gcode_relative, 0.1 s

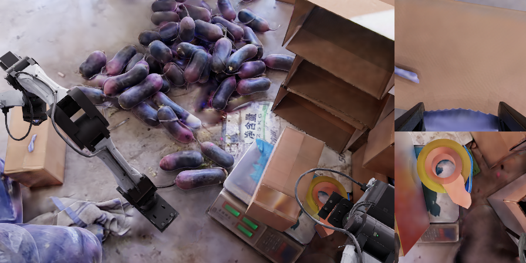R 275 -216 360, 39 3 -92, 8 -100 0, 97. L -49 690 222, -29 19 -94, 55 84 0, 62. Camera -92 -48 1213, 32 28 -91, 66 -75 0

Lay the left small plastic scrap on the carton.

T1 G91 G1 X0.0 Y0.0 Z0.0 A0.0 B0.0 C0.0 S98.2
T2 G91 G1 X0.0 Y0.4 Z-6.0 A0.0 B0.0 C0.0 S57.4
